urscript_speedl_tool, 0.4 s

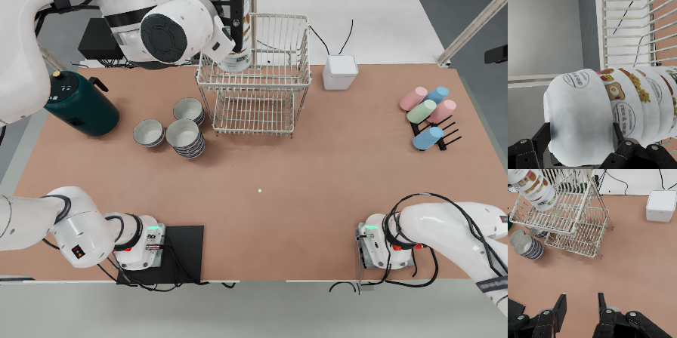R 422 255 305, -41 83 37, 90 30 32, 40. L -96 361 633, 15 39 91, -8 92 -39, 73. Camera 936, -1 93 36, 100 2 0

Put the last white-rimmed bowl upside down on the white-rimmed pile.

speedl(in_tool([0.000, 0.000, 0.000, 0.00, 0.00, 0.00]), a=5) # right
rq_move(141) # right
speedl(in_tool([-0.002, -0.001, -0.003, 0.00, 0.01, -0.01]), a=5) # left
rq_move(162) # left
